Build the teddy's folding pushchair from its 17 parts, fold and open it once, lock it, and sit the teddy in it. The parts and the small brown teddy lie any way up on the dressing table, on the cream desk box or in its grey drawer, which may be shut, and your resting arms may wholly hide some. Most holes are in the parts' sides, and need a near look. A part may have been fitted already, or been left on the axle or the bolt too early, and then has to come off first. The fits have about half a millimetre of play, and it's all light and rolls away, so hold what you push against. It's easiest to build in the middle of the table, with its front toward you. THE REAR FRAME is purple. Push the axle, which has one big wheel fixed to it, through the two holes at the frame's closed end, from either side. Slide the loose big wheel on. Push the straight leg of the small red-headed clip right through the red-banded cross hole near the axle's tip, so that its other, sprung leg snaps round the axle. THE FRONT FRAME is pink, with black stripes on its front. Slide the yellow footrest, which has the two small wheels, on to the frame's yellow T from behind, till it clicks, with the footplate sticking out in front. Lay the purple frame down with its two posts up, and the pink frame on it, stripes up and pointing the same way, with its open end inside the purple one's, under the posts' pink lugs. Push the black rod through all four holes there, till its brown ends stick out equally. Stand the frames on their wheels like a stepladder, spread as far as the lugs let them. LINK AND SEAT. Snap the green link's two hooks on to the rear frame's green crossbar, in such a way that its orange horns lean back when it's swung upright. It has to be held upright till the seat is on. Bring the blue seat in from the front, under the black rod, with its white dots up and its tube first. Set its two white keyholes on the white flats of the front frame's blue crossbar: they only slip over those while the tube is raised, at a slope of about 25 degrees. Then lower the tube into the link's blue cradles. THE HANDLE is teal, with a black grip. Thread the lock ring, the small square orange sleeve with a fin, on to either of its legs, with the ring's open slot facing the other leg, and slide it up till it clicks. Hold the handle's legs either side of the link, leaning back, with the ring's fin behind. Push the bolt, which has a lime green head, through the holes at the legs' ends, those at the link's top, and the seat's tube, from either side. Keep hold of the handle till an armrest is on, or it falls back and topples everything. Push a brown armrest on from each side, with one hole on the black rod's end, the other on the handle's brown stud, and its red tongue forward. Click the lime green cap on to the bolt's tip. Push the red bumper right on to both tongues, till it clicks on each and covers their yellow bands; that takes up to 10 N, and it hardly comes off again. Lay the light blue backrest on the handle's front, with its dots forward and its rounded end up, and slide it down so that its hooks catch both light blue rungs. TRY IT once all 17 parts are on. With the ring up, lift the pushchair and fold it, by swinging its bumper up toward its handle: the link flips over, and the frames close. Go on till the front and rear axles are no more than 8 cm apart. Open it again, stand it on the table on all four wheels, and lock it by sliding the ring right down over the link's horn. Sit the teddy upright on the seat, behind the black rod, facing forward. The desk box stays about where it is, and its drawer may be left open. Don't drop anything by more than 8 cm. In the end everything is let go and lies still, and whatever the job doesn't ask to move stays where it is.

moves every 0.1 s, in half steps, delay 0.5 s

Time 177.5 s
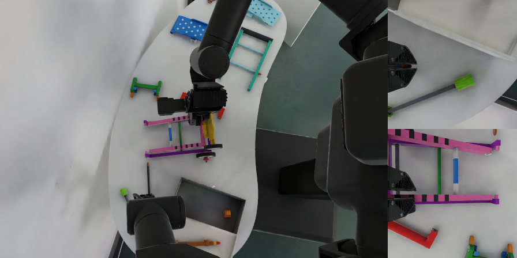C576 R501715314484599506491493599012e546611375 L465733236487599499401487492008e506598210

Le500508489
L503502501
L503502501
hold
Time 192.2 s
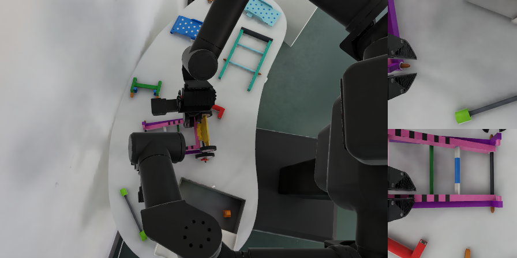C576 R496725313486599497490501599012e544616373 L461731273485599499401485491023e506619225

L500498496
L500498496
L500498496
L500498496
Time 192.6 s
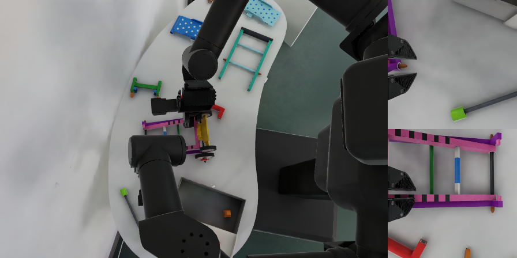C576 R496725313486599497490501600012e544616373 L462730271486599499401486491023e505619222

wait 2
R500500500500500500517
R500500500500500500517
R500500500500500500514
R499498498500500500506
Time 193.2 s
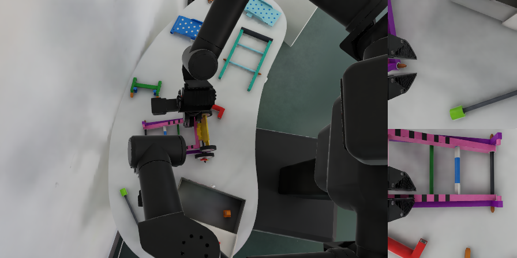C576 R496725314486599497490501600012e544616373 L462729271486599499401485491023e505618221

hold
hold
hold
hold
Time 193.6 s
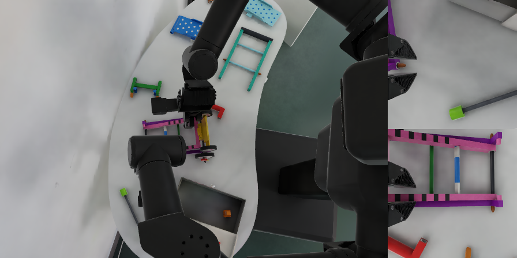C576 R497725314486599498491501600024e544616373 L462729271486599499401486491023e505618221

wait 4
R500486500
R502472499
R506446500
R510430503
R492458518498484501500
R477492534499468503500
